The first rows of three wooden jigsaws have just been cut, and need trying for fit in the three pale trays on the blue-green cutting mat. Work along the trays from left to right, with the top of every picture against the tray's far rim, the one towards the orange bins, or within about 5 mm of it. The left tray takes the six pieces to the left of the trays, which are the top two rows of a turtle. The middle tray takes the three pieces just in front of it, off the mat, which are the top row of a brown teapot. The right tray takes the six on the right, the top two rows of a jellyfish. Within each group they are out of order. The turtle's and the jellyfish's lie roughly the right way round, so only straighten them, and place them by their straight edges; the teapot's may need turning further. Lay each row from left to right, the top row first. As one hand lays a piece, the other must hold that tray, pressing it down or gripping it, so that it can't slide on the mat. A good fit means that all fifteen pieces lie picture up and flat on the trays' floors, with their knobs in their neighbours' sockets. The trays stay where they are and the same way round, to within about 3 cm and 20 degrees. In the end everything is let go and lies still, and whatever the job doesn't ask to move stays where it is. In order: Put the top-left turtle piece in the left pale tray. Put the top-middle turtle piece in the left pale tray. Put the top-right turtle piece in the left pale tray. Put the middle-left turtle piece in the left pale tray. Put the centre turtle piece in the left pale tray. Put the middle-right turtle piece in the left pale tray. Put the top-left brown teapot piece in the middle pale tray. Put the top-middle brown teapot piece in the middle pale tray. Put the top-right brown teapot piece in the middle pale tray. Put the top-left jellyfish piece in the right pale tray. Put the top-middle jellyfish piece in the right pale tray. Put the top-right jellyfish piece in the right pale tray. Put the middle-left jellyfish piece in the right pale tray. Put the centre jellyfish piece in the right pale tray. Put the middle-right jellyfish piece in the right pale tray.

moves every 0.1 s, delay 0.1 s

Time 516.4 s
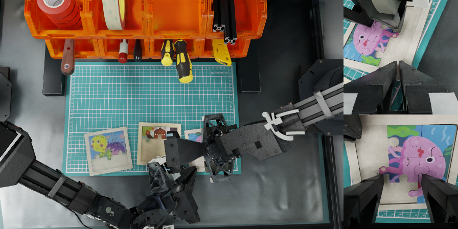C579 R531696265501600503488497599036 L519693253568552552543528414000

L498505500
L498506500
L498506501
L498505500
L498505500
L498506500
L497506500
L498506500
L498506500
L498505501
L498505500
L498506500
L498505500
L498506500
L498506500
L498505500
L498506500
R499496500 L498506500
R499492500 L498505500
R505489502499507500505 L498505500
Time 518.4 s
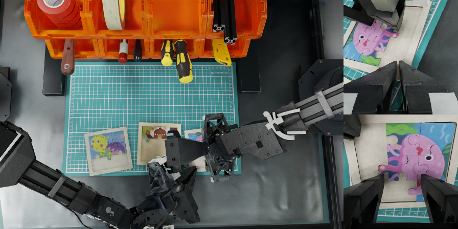C579 R532695265501600503488497599036 L519693253568552552543528414000

R510487504499514500505 L498505500
R523491509499519500500 L498506501
R534495513499519500500 L498506500
R525498509499512500500 L498506500
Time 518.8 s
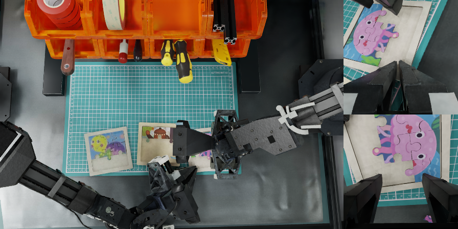C579 R538691267501600502507497600041 L519693253568552552543528414000

R525501510499512500500 L498506500
R531504512499515500500 L498505500
R524503509499512500500 L498506500
R523504509499511499500 L498505500
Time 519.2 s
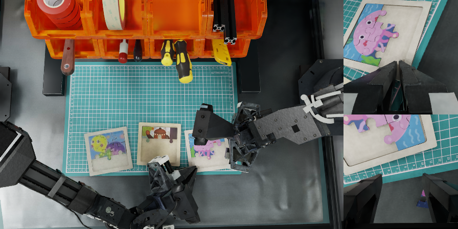C579 R547691270500600501523499597041 L519693253568552552543528414000

R524506509499512499500 L498506500
R525506510499512499500 L498506500
R517505507500508499500 L498505500
R514507506500506499500 L498505500
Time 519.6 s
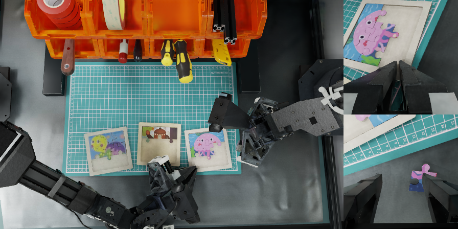C579 R554692273500600500535500594041 L519693253568552552543528414000

R513508505500506498500 L497506500
R512508505500506499500 L498506501
R511508504500506498500 L498506501
R510507504500505499500 L498506501
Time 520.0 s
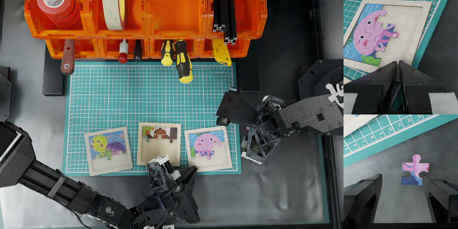C579 R557693274499600499541501591041 L519693253568552552543528414000

R510507504500505498500 L498506500
R509507504500504498500 L498505500
R509507504500504498500 L498505500
R507506503500503499500 L497506500
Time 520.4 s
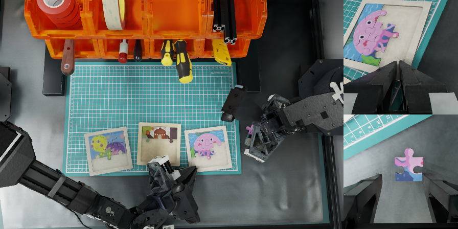C579 R560694275500600499545501589041 L519693253568552552543528414000

R504505502 L497506500
R503504502 L498506501
R503504502 L498506501
R503504502 L498505501
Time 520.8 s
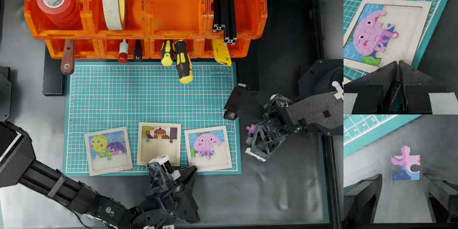C579 R561695275499600498546502589041 L519693253568552552543528414000

R502504502 L498505500
R502503501 L498506500
R501503501 L498505500
R501503501 L498505500
R501502501 L497506500
L498505500
L498506501
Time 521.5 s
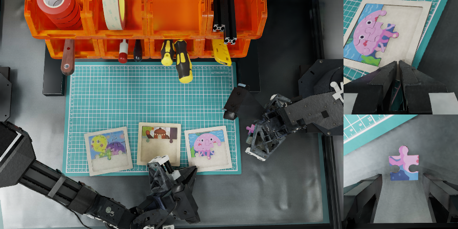C579 R561696275500600499547501588041 L519693253568552552543528414000

L498506501
L498506500
R500503501 L497506500
R501506501500498500500 L498505500
R501507501 L498506501
R502506501 L498505501
R501504501 L498505501
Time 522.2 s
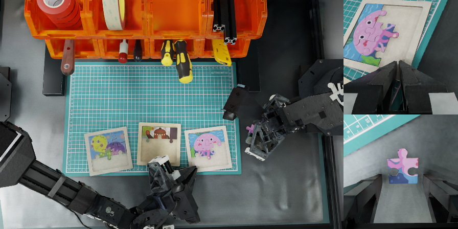C579 R561697276500600499546501589041 L519693253568552552543528414000

R501503500 L498505500
R501502501 L498505501
R501503501 L498506500
R501503501 L498505501
R501503500 L498506500
R501503500500500500483 L498506500
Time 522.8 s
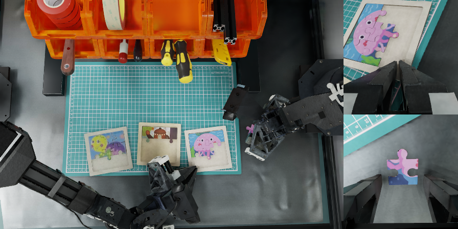C579 R561698276500600499546501589041 L519693253568552552543528414000

R501503501500500499483 L498505500
R501503500500500500489 L498505500
R502502499 L497506500
R502502499 L497506500
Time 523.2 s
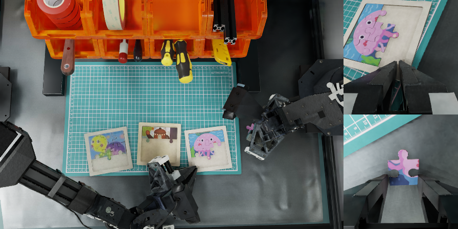C579 R561698276500600499547501589028 L519693253568552552543528414000

R502502500 L498506501
R502498500500499500506 L498505501
R502495500 L498505501
R500491499501497500500 L498505500
R498487497501494500500 L498505501
R488482491501488501500 L498506501
R480480484502482502500 L498505500
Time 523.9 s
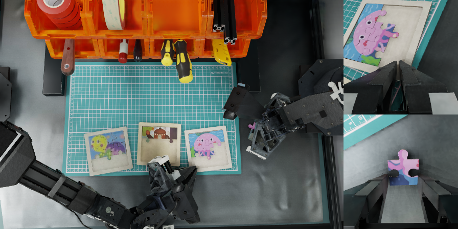C579 R562695276503600501542498591028 L519693253568552552543528414000

R473482480502479503500 L497506500
R471487478503479502500 L498505500
R468492478503479501500 L498506501
R469495479503480500500 L498506501
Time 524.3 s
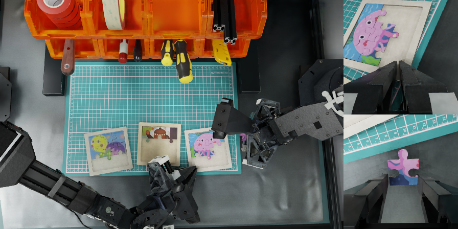C579 R553691271501600505520495598028 L519693253568552552543528414000

R478496484502486501500 L498505500
R480497486501488501500 L498505500
R481499487501488501500 L498505500
R481499487501489501500 L497506500
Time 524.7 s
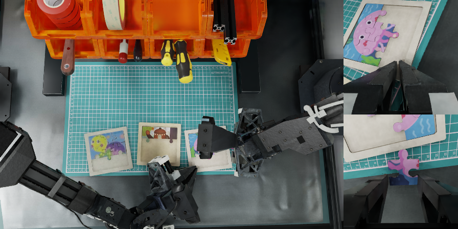C579 R546692267502600507504492600028 L519693253568552552543528414000

R484498489501490501500 L497506500
R486499491501492501500 L498505501
R488500493500493501500 L498506501
R489501494500493502500 L498506501
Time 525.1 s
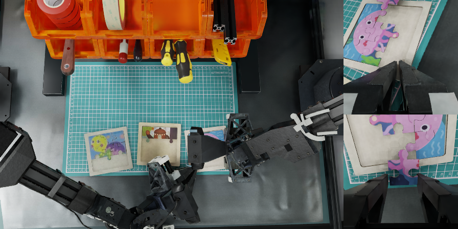C579 R542693266502600509496491599028 L519693253568552552543528414000

R490501495500494502500 L498505500
R490500495500495502500 L498506500
R491498496499497502500 L498506500
R493498497 L498505500
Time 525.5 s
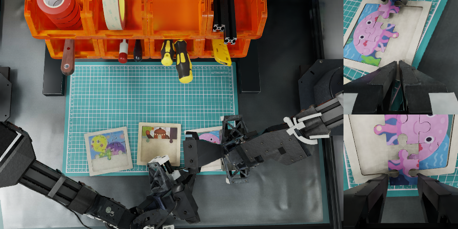C579 R541695265502599510491490599028 L519693253568552552543528414000

R493497497 L498505500
R494497497 L497506500
R494496497 L498506501
R494495497 L498506501
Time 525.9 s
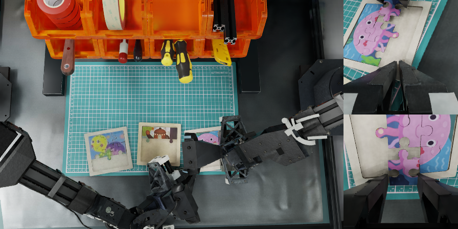C579 R540695265502599510490490599028 L519693253568552552543528414000

R494495497 L498505501
R495495498 L498505500
R495496498 L498506500
R497496499 L497506500
R498497499 L498506500
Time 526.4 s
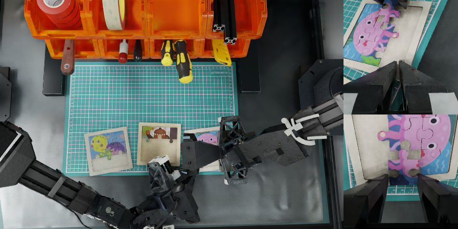C579 R539695265501600510490491599028 L519693253568552552543528414000

R499498500 L498506501
R499498499 L498505501
R499498500 L498505500
R499498499 L498506500
R499498499 L498506500
L497506500
L498506500
L498506501
L498505501
R499501501 L498505500
R497503502 L498505500
R497503502 L498506501
R498503502 L498506500
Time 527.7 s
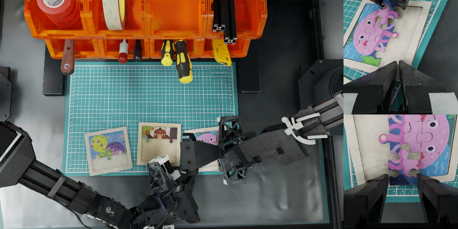C579 R538694265499600509490491599028 L519693253568552552543528414000

R500504502 L498505500
R500505502 L497506500
R501505501 L497506500
R501506501 L498506501
R502506501 L498506501
